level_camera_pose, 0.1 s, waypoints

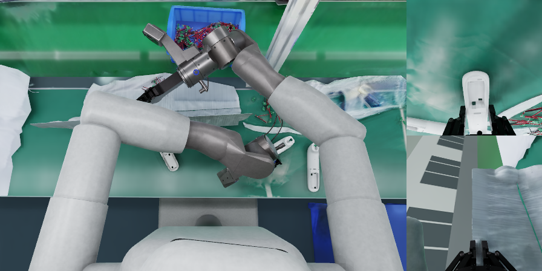R -172 620 199, -83 12 -55, -1 97 23, 9. L 207 833 130, 35 91 21, -50 -1 87, 34. Camera 854, -1 98 21, 100 1 0
R457655300417512445499597523009 L552708283535591521450499587034

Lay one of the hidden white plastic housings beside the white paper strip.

R457655300417512445499597523000 L552709283535591520450500586000
